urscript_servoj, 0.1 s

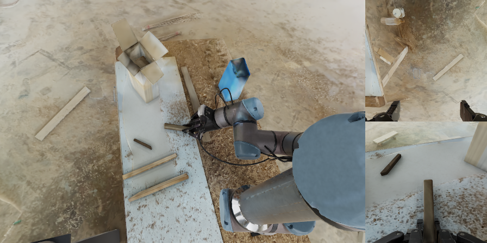R joints 75 -85 151 -160 -50 98, 377 -161 42, 21 61 -76, 94 -34 -1, 18. L joints 72 -126 113 -104 -82 -16, 378 432 433, 47 -1 -88, 0 100 -1, 88. Camera 73 -13 773, 41 -17 -89, -21 -97 9
servoj([1.3165, -1.4922, 2.6322, -2.7892, -0.8650, 1.7104]) # right
rq_move(202) # right
servoj([1.2485, -2.1974, 1.9635, -1.8071, -1.4305, -0.2830]) # left
rq_move(0) # left

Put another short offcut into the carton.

servoj([1.3244, -1.6821, 2.5790, -2.5622, -0.8763, 1.6874]) # right
rq_move(255) # right
